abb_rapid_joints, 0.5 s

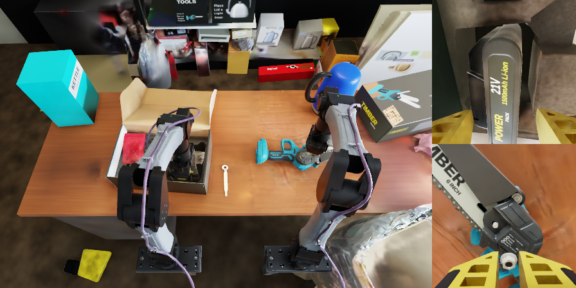R joints -11 109 94 -76 4 105, 343 -291 131, -3 -7 -100, -89 45 -1, 11. L joints -9 100 76 -72 0 -94, 283 166 103, -10 1 -99, 99 -9 -10, 46. Camera -83 35 923, 49 2 -87, 0 -100 -2
T_ROB_R: MoveAbsJ [-11.4,108.7,93.8,-76.1,4.2,105.2], vmax, fine, tool0;
T_ROB_R: g_MoveTo 11.4;
T_ROB_L: MoveAbsJ [-8.9,99.6,75.6,-72.0,0.2,-93.6], vmax, fine, tool0;
T_ROB_L: g_MoveTo 45.9;

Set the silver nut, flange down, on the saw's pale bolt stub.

T_ROB_R: MoveAbsJ [-13.5,111.5,92.6,-72.5,4.1,101.9], vmax, fine, tool0;
T_ROB_R: g_MoveTo 8.0;
T_ROB_L: MoveAbsJ [-8.8,96.6,83.7,-82.4,0.2,-93.6], vmax, fine, tool0;
T_ROB_L: g_MoveTo 46.1;
